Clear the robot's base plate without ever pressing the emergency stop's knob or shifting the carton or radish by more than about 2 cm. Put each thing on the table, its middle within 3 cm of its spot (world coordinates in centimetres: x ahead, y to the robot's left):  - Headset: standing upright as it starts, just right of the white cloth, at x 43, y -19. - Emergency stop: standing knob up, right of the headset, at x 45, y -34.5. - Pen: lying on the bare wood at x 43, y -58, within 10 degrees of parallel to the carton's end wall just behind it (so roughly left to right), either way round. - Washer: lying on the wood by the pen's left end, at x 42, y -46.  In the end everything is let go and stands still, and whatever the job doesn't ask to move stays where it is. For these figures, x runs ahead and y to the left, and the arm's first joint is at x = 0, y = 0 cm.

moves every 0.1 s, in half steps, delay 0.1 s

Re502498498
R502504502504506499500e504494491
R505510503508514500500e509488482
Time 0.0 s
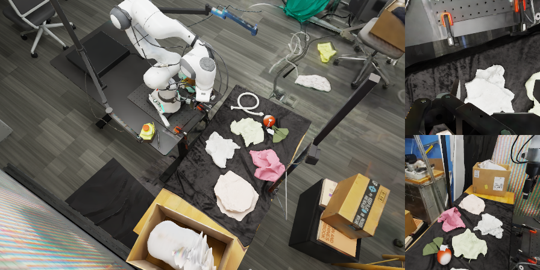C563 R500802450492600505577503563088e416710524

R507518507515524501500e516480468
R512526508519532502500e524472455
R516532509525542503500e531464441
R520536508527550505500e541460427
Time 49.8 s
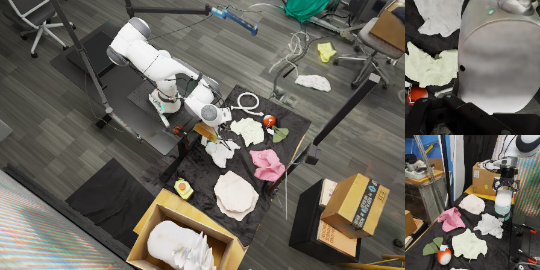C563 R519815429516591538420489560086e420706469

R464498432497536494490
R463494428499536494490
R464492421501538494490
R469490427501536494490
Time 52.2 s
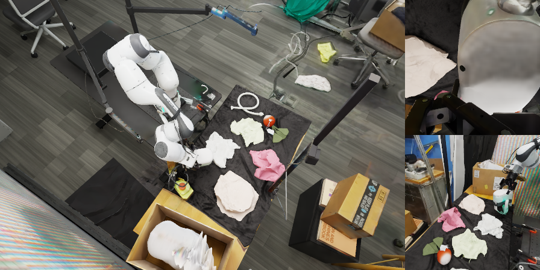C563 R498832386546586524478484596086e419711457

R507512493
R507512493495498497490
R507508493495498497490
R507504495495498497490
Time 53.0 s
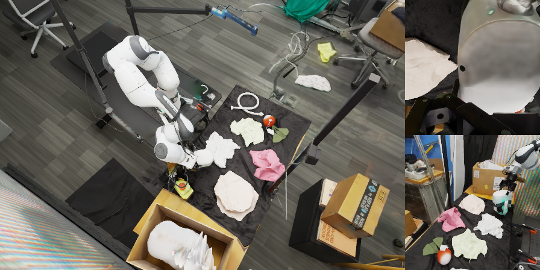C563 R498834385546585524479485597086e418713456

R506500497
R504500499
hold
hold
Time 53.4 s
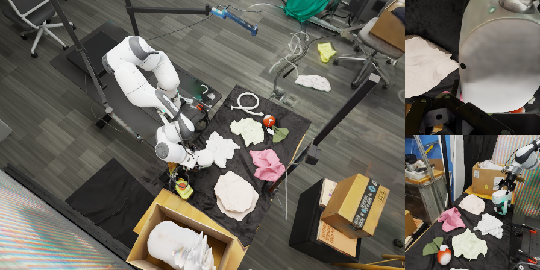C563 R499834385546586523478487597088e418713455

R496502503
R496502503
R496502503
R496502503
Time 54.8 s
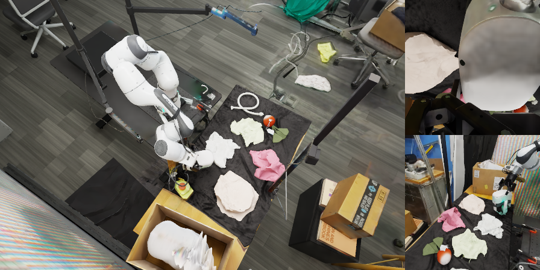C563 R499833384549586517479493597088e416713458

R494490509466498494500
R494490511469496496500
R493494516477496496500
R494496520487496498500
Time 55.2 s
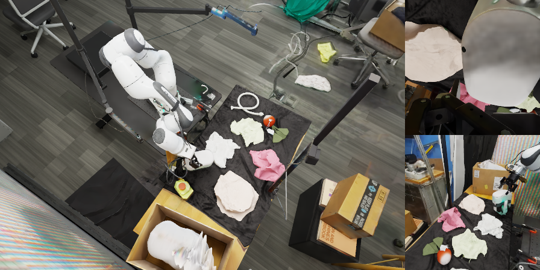C563 R499830384551586501479512597088e413711465

R494496520494496499500
R494496520
R496496519
R496496521
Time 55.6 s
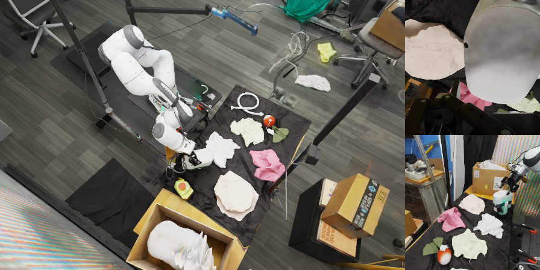C563 R498829386551586498479514597088e412710469

R496488519
R497480517
R499456515
R499436515
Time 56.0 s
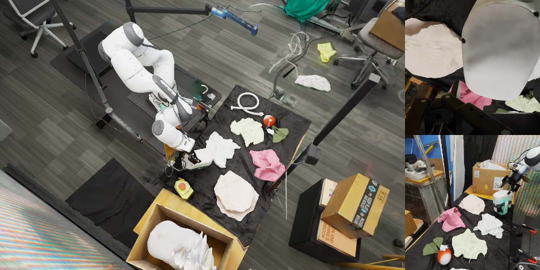C563 R498826387551586497478517596088e411709473

R499414516506498499500
R499400515508500498500
R498424511507500497500
R498452509507500497500
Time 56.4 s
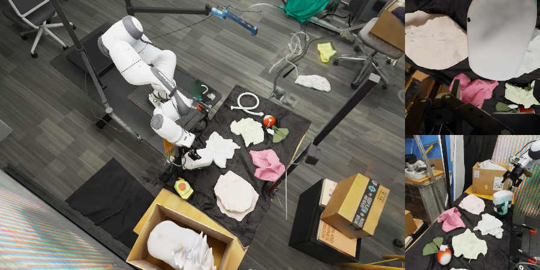C563 R498814387551586496478517596088e409708479

R498480513508498498500
R501494514508498498500
R503498514508498500500
R503500514508498500500
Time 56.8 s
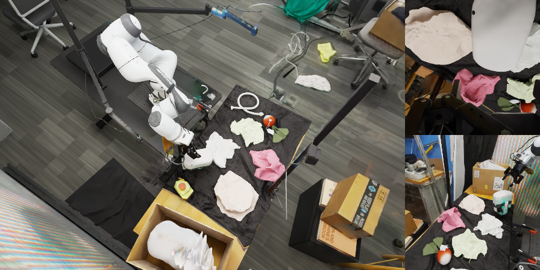C563 R497812387552585496479517596088e408709482

R502498510508498500500
R501498506
R502496502
R504498499
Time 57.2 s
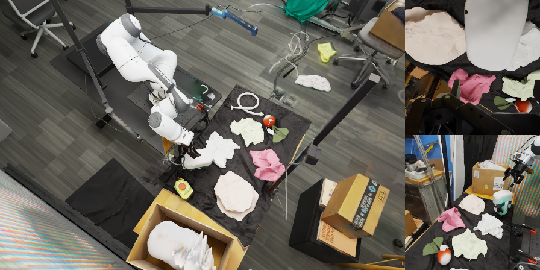C563 R497812389551586499478514597088e408709482

R504500499
R504502499
hold
hold
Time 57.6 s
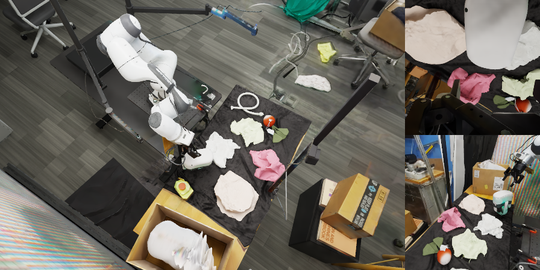C563 R498811389551586500478514597088e407709482

hold
hold
hold
hold
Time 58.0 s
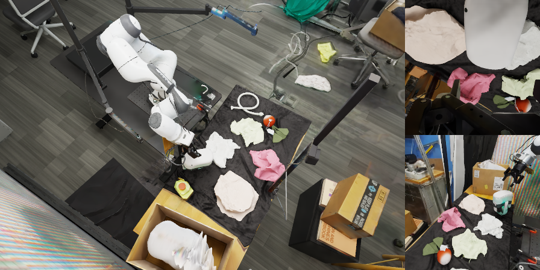C563 R498812389552586500478513597088e407709481

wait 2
R520504510498496502500e511494496
R570514543502488508500e542480484
R638538599503474518500e592462468
R699574673506462529500e654444462
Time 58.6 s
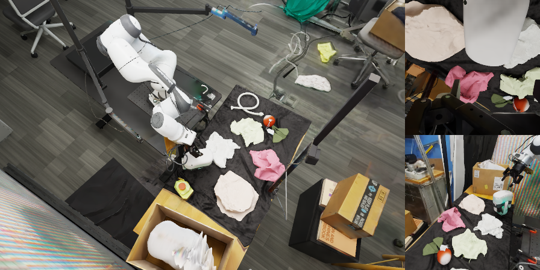C563 R502811392552586502474513596088e410708480

R657576647504470530500e645446472
R654618694502464540500e694442482
R627658746500458551500e728450509
R585634695498468541500e682466515
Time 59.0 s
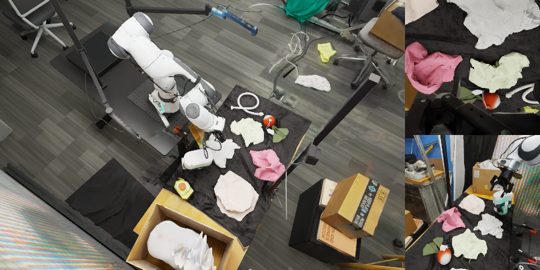C563 R533821424537591518451503587088e430702476

R555666740493464548500e708478541
R502688758490460553500e716494572
R483650697492470540500e665502564
R441664701488468543500e667514584
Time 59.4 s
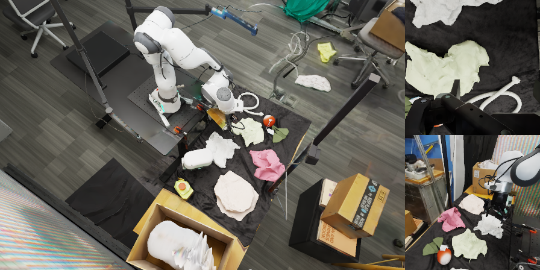C563 R541839459514596522435492576088e452699480

R406660675486470543500e651526595
R386648659485472540500e631532599
R396620612484480532500e602530584
R427580555485490519500e566524558
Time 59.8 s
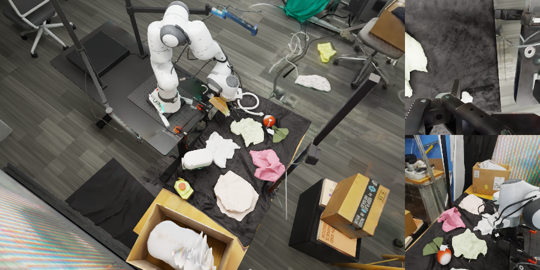C563 R530861491489598517424480563088e472701492

R457544508490498510500
R475522489496504503500
R483510485
R485508487
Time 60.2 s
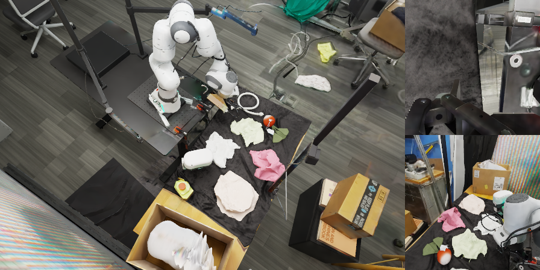C563 R526866494484598513424480561088e478703498

R485508487
R484508489
R485508495
R489506498
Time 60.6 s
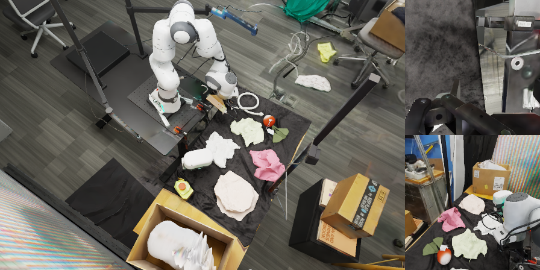C563 R525866493485598514425480563088e478703497

R494504501
hold
hold
hold
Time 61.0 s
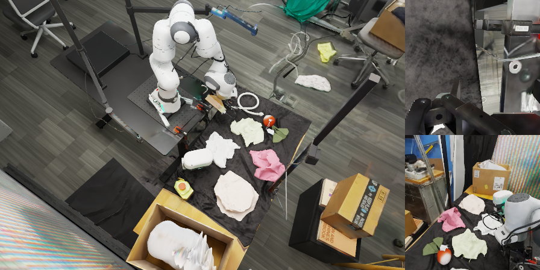C563 R524867493485598513425480563088e479703497

hold
hold
R495516505500500500462
R490532510500498500462
R483546516498498502465
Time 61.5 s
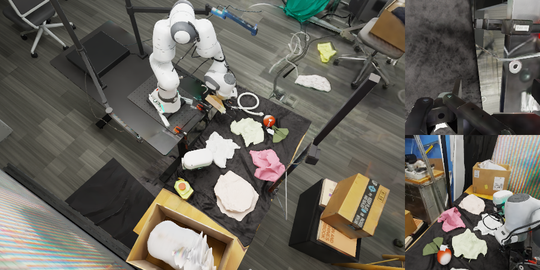C563 R524868494486598514425480563075e480704498

R476556515496496503474
R483544509496498503484
R486536511498498502493
R490526512
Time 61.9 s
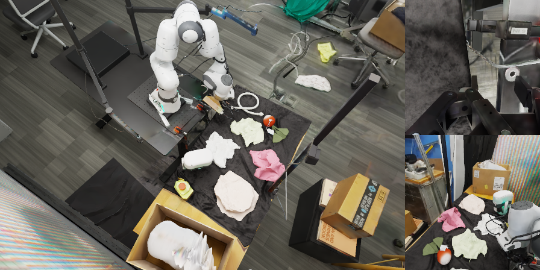C563 R520874496484598513424480562049e485707502

R498516513
R499512515
R499508515
R497506515
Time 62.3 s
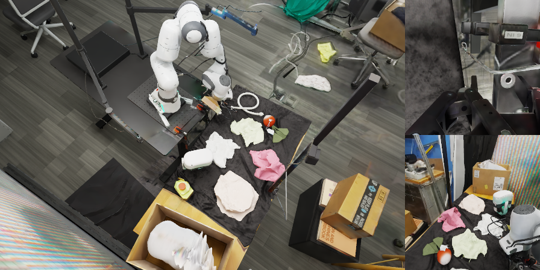C563 R517877497484598513424479562050e488708504

R498504513
R496506511
R494508509
R495506507
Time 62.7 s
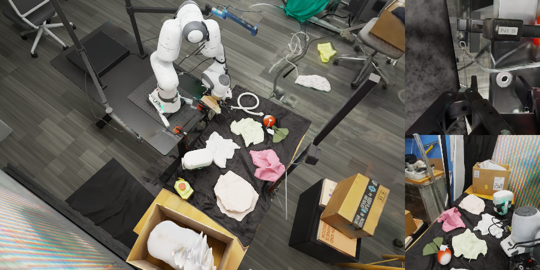C563 R516878499484598513424479562050e489709504

R497508505
R498508502
R502506502
R504504501
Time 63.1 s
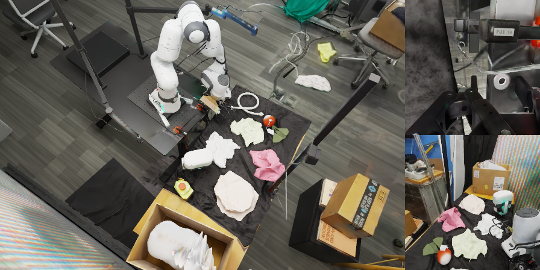C563 R515879499484598513424479562050e490710505

R507502503
R507502505
R507502505500500500460
R507502505500500500460
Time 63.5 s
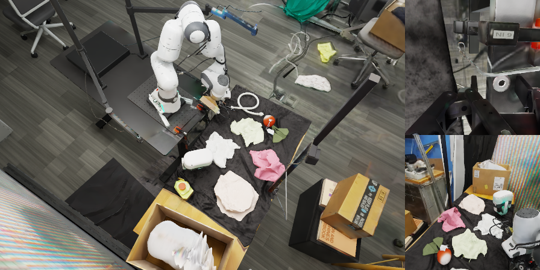C563 R515879499484598513424479562047e490710505

R507502503500500500463
R500500500500500500472
R500500500500500500481
R493498503500500502489
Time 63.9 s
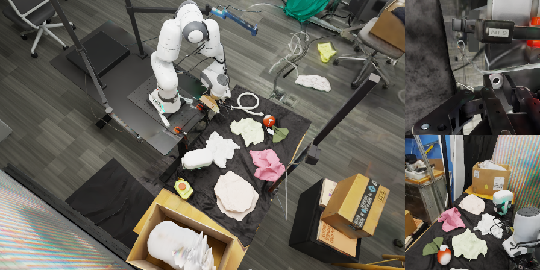C563 R515878500485598514424480562021e488709504

R493498503500500502489
R494492503500500502489
R496488503
R506484499
R513480493
R522474490
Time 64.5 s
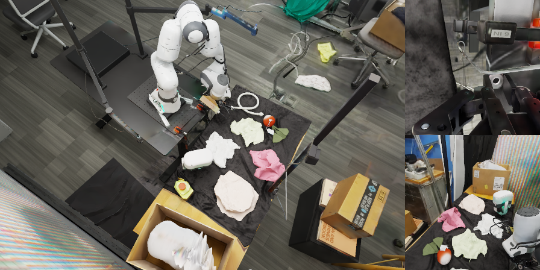C563 R515878498484598513424480561021e488709504

R529470490
R535458489
R536448487
R538438484504504501490
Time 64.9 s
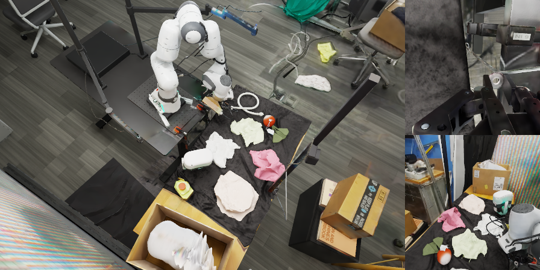C563 R520875494484598512423481561021e486707501

R538430484504504501490
R524444495505504503490
R511458506505504503490
R499474515505502503490
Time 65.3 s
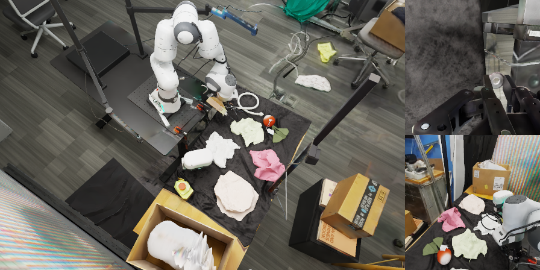C563 R526869490485598512423481561021e482705498

R493484516
R491488514
R491488514
R494488511
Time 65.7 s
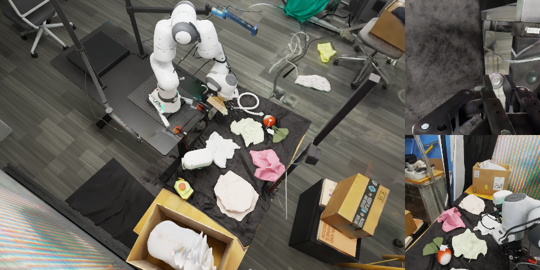C563 R526867491484598513423480561021e480704497

R498490509
R497494505
R496496501
R496500499
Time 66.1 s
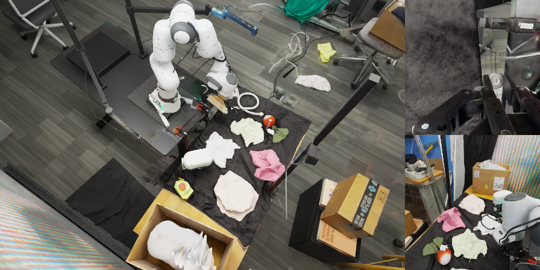C563 R526866492484598514424478561021e479703497

R496502499
hold
hold
hold
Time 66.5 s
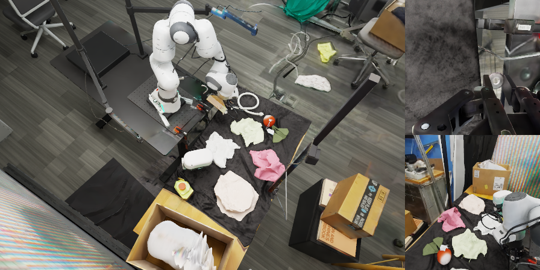C563 R525866492483598514424478562021e477703495

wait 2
R489476463501516504490
R476450429503532507490
R464426401506546511490
R458408390510554510490
R454400391512558510490
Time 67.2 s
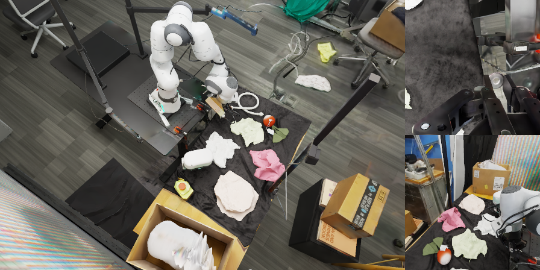C563 R522861482480597515435475572021e472701491

R455398395512558510490
R457400396510558510490
R462402391509556513490
R466402386505556517490
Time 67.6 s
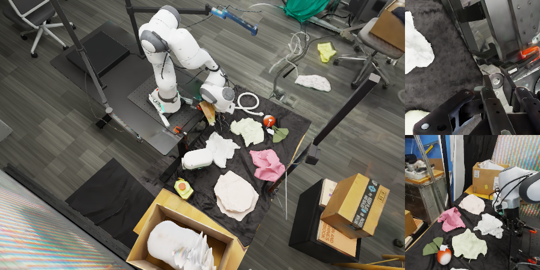C563 R514848466480594526459468585021e454699480

R466402380504554520490
R466404376502554522490
R463406373503552524490
R461412373501552526490
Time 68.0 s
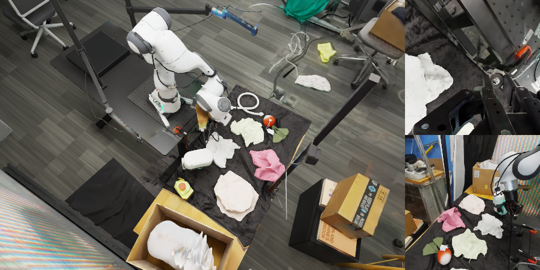C563 R508833448481591536491462592021e444699478

R461416373499550527490
R463428381497548527490
R466440388495544527490
R472456408495534525490
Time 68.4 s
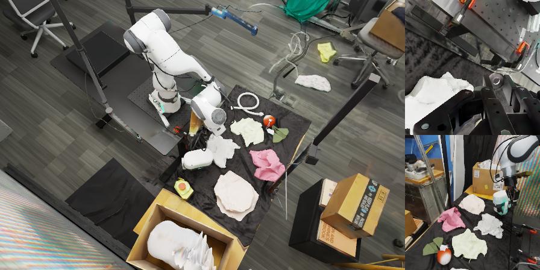C563 R502822432482589542518461590021e443699477

R473462412495534525490
R472464410493536526490
R477470423494532524490
R474470418492536522490
